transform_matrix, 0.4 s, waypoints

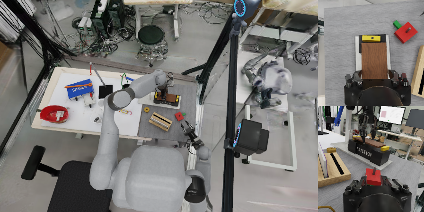R 418 -202 76, 80 48 -35, 56 -81 18, 33. L 601 -53 109, -2 -23 -97, -100 7 0, 68. Camera 62 -32 1294, 36 2 -93, 10 -99 1
right matrix: 0.192 0.561 0.805 0.418 0.339 -0.808 0.482 -0.202 0.921 0.180 -0.346 0.076; gripper: 0.033
left matrix: -0.073 -0.997 -0.017 0.601 -0.971 0.075 -0.225 -0.053 0.226 0.000 -0.974 0.109; gripper: 0.068

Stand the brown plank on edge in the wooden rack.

right matrix: -0.128 0.527 0.840 0.414 0.630 -0.611 0.479 -0.162 0.766 0.591 -0.253 0.116; gripper: 0.032
left matrix: -0.345 -0.935 -0.087 0.527 -0.877 0.354 -0.327 -0.021 0.336 -0.036 -0.941 0.149; gripper: 0.026
